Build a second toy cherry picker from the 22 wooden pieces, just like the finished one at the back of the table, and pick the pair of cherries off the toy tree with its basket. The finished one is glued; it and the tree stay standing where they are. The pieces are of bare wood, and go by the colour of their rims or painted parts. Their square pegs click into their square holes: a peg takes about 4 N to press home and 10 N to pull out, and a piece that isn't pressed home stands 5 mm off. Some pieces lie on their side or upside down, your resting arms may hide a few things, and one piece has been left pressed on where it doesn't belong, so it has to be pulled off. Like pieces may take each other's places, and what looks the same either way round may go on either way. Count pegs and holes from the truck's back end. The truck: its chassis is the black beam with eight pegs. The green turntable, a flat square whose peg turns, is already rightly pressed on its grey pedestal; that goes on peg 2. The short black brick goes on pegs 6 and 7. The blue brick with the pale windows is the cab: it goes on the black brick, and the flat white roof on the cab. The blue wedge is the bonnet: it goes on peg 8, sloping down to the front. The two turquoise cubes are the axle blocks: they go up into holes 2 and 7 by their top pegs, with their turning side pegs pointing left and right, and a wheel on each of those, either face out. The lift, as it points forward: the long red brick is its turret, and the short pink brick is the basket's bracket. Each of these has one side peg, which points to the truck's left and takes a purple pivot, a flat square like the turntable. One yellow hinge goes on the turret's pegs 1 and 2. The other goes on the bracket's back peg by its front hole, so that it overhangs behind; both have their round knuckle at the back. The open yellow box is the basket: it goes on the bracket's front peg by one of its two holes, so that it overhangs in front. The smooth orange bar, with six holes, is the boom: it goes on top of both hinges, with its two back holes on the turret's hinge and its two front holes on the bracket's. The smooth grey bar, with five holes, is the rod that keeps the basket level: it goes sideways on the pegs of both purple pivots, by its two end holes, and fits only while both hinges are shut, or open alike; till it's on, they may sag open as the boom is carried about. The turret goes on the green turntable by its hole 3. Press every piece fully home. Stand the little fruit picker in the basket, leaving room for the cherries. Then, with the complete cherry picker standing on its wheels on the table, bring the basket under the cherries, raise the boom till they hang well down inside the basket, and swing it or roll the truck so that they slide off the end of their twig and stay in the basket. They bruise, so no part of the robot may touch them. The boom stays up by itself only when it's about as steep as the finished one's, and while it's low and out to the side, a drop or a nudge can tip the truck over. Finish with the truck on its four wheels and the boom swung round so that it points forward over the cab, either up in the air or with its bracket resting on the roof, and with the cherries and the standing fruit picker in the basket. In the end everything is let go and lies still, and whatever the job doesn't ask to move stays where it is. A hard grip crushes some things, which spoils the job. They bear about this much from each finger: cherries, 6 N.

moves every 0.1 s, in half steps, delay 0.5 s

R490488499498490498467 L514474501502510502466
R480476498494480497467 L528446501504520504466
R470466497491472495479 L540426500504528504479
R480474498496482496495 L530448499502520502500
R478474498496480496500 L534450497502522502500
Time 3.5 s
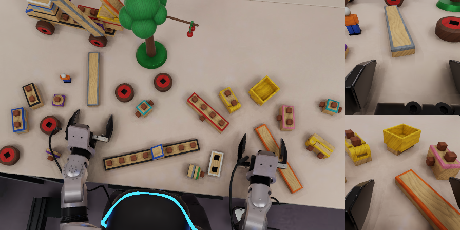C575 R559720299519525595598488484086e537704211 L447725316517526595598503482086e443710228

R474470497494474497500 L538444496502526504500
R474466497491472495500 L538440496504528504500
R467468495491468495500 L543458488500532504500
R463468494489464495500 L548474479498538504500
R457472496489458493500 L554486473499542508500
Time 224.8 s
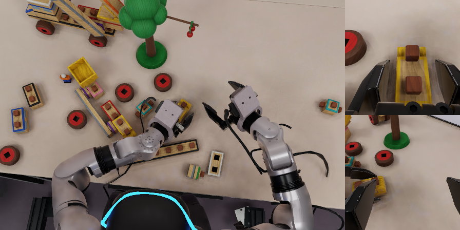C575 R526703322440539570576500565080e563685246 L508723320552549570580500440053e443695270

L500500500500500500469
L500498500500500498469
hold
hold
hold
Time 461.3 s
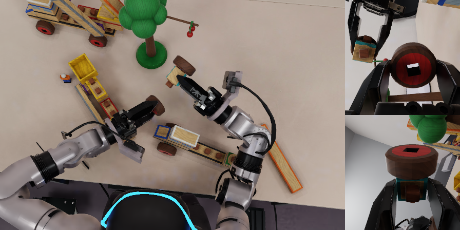C575 R502673322423471557495591540031e536699259 L491691309585502553496600503051e418676260

L497466508539494484490
L501472514527496489490
Re488500505 L502478516519496494490
Re488500505 L502478516516496494490
L502478516516496494490
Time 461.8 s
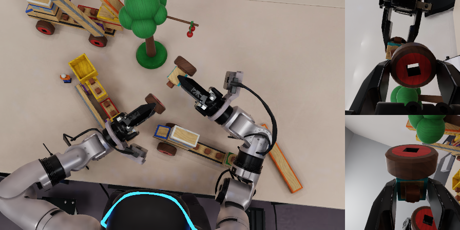C575 R502673322423471557495591540031e536699259 L492684308582471550512593535051e420681260

L504478516515496492490
L501480514513496493490
L497484510510496495490
L495486509506496497490
L495486507506496497490
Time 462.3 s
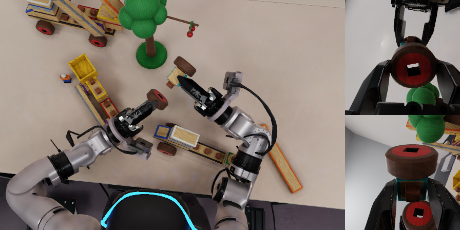C575 R502673322423471557495591540031e535699260 L494681310579460546517587547051e423685262

L494488505
L494488505
L494488505
L496492504
L498496502
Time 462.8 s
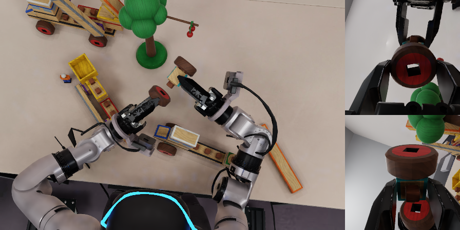C575 R502673322423471557495591540031e535699260 L494680311578456545518585550051e425686264

hold
hold
hold
hold
L504502504498502502490
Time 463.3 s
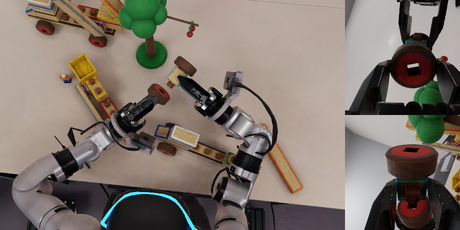C575 R502673322423471557495591540031e535699260 L494679312577455545519583552051e425686264

L511502505498502504490
L515502507497502506490
L517502506497502506490
L513502505499502506490
L513502507
L511502511
L509500509
L505502506
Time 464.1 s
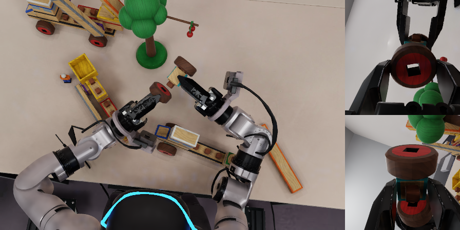C575 R502673322423471557495591540031e535699260 L496678313578457545517584552051e426686265

hold
hold
hold
L504500498
L504500498
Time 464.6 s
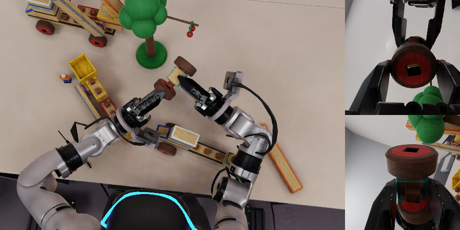C575 R502673322423471557495591540031e535699260 L497678314579458544516584552051e427686266

L506498495
L507496493
L509496491498498498490
L507498491498494498490
L505496493493486493490
L502492496493478491490
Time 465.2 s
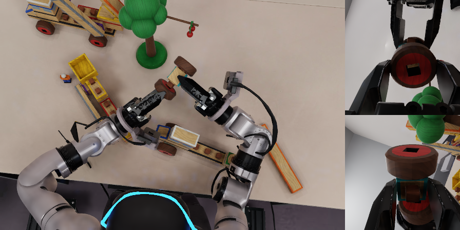C575 R502673322423471557495591540031e535699260 L498679314579459545515585551051e427686266

L498484498495482490490
L492478501499488494490
L492480501500494498490
L494486499
L496490498
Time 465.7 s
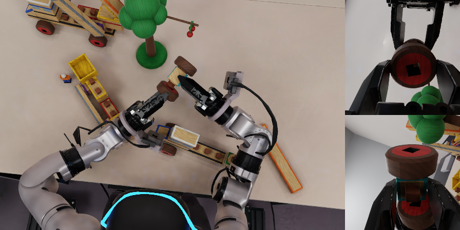C575 R502673322423471557495591540031e535699260 L499679313575459552514586548051e428688265

L498490500494500505490
L498490502485500514490
L500492504478502518490
L503494506476502521490
L505498506485500512490
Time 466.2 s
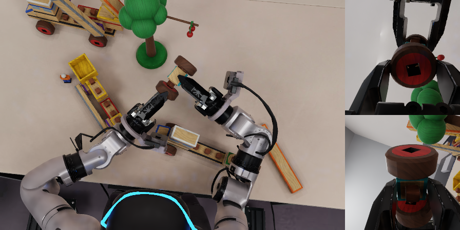C575 R502672322423470557494591541031e535699260 L499677313572459557512587547051e427688264

R498502496 L505504506494500505490
R496502496 L504504504
R493500495
R493498495
R493498493
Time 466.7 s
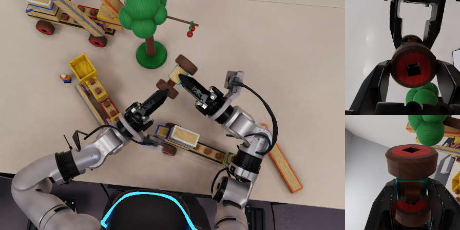C575 R503672323424470558495591540031e535699260 L499677314576477560501594535051e425685265

R493498493
R493498493
R493496493
R493496495
R493496493 L500494504496504496490
R493496493 L503488506493506495490
R493496493 L501488506493506495490
R491496493 L499490506
R489498491502494500490 L499494506
R489498491502494500490 L499496506
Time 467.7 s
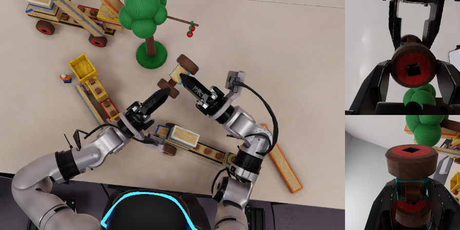C575 R503673323425471559496592539031e535699260 L499677314576477560501594535051e425684265

R489496491502494500490 L501498506
R489498491502494500490 L502498504
R489498489502492500490 L504496500
R487496489502492500490 L504494498
R487496489502492500490 L504492498
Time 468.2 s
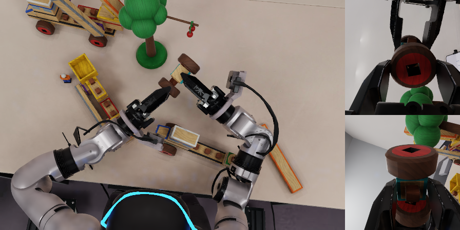C575 R504673324425471560496592539031e535699260 L500677315578478558504595531051e425684266

R487496489502492500490 L502488498
R487496489502492500490 L500486500
R487496489502492500490 L496484502
R487496489502492500490 L494486505
R487496489502494500490 L495488509
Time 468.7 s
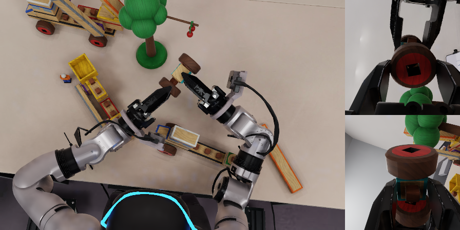C575 R504673324425471560496592539031e535699260 L500677315577478559504595531051e426684266

R487496489502494500490 L495492509
R487496489502494500490 L497496510
R489496489502492500490 L501496506
R489496489502492502490 L504498504
R487496487504492502490 L506496499
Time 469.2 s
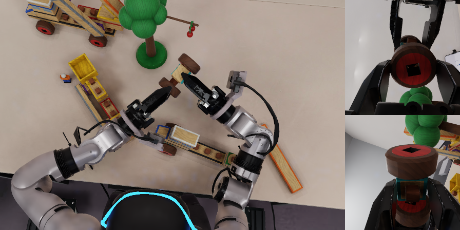C575 R504673324425471560496592539031e535699260 L500677315578479559503595530051e425684266

R485494487504492502490 L508492495
R485496487502492500490 L504490496
R485498487502492498490 L503486494
R485498487502492498490 L500484498
R485498487502492500490 L496480500
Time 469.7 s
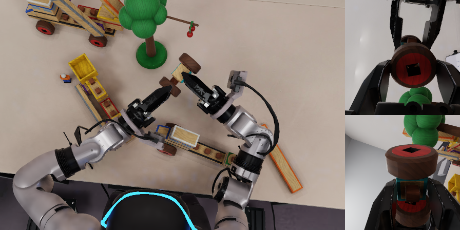C575 R505673324426471561496592539031e535699260 L500677315578477559505595531051e426684266

R485498487502492500490 L498486502
R485498487502492500490 L500492504
R487498487502492500490 L500492504504500496490
R485498487502492498490 L500492502
R485498487502492498490 L500492502
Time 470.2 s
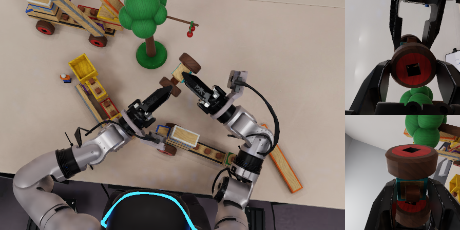C575 R504673324426471560496592539031e535699260 L500677315578479560503595530051e426684266

R485498487502492498490 L500492502
R485498487502492500490 L500492502
R485498487502492500490 L500492502
R485498487502492500490 L500492502
R485498487502492498490 L500492502
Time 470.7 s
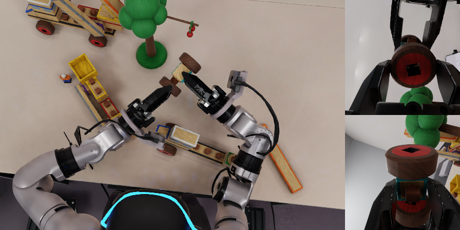C575 R504673324426471561496592539031e535699260 L500677315578478559504595530051e426684266

R485498487502492498490 L498494500
R485498487502490500490 L496496498
R485498487504490500490 L494498497
R487498487504492500490 L492498497
R487498491502494498490 L489500495494490503490
R489496491 L487500491486482505490
R491494493 L489498491484480506490
R495490494 L489494491482480506490
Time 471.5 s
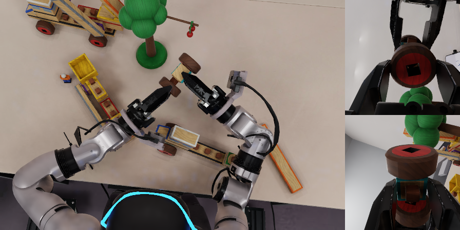C575 R504673324425471560495592539031e535699260 L500677315578478559504595530051e425684265

R500494500 L489498491481478508490
R502494502 L487500491482478506490
R504496504 L491500493490486503490
R507498505 L496500496496494502490
R507498505
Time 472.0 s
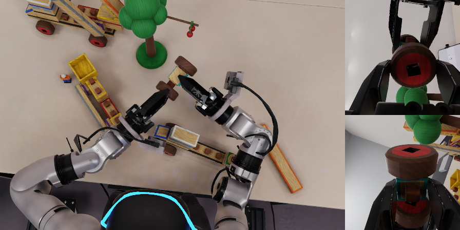C575 R502673322423472557496592539031e535699260 L499677313573486567498598522051e425685264

R505500506
R504500504
hold
hold
hold
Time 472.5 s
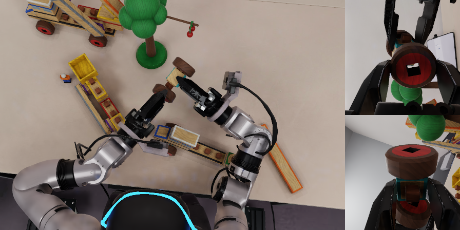C575 R502673322422471556495592540031e535699260 L497677312566495575494599513051e425685265

hold
hold
hold
L502496500499498494490
L504490498501496488490
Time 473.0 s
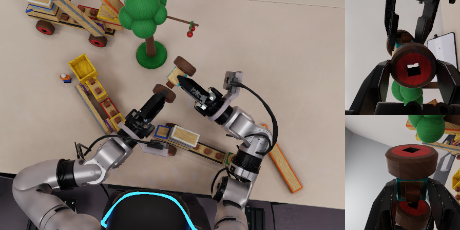C575 R502673322423471557495592540031e535699260 L497677312566494575494599513051e426686265

L504490498501494488490
L504492502501496494490
L507494507
L509496507
L505498506
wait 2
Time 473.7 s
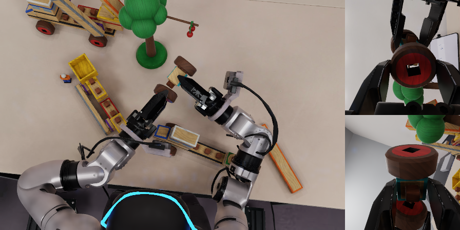C575 R502673322423471557495592540031e535699260 L498676311564490576499599514051e427687265

hold
L500500502
L500502502
L502506502
L504510502e505516493
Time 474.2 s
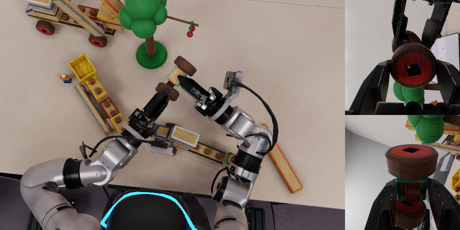C575 R502673322423471557495592540031e535699260 L499675312564490576499599514051e428688266

L506512501502500498490e507520491
L502514504506500495490
L497508506515496490490
R498498496 L495504507521494486490
R498498496 L493500509517496490490
R498498496 L489498509510498495490
L489498507
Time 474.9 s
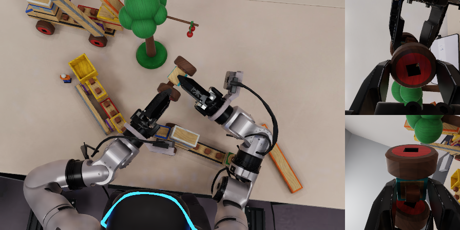C575 R502673322423472557496592539031e535699260 L500677313564488576500599515051e429690265

L491498507
L493502507
L495502507502508500490
L495500507504520502490
L497500506506528503490
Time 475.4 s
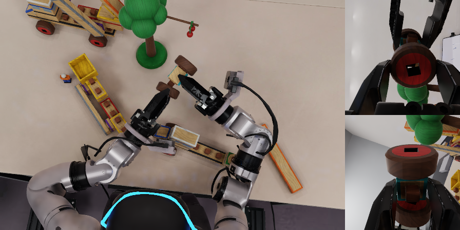C575 R502673322423472557496592539031e535699260 L499676314562476575506596526051e430692264

L501498506506530503490
L505498506502518500490
L506498501500508498490
hold
hold
